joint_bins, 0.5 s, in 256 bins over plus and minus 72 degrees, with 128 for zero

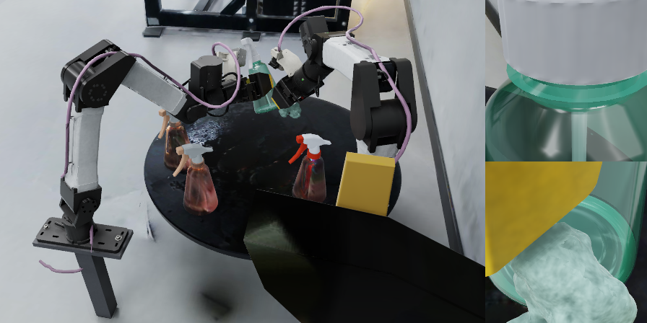R joints 23 95 84 -46 -17 -28, 369 -104 198, 37 47 -80, 82 -58 4, 43. L joints -39 106 58 43 1 -30, 416 -34 210, 76 -64 -9, -52 -69 50, 61. Camera -655 -185 838, 76 14 -64, 18 -98 0

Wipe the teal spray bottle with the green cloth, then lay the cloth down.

129 133 139 122 129 128 103 128 128 129 127 128 128 151
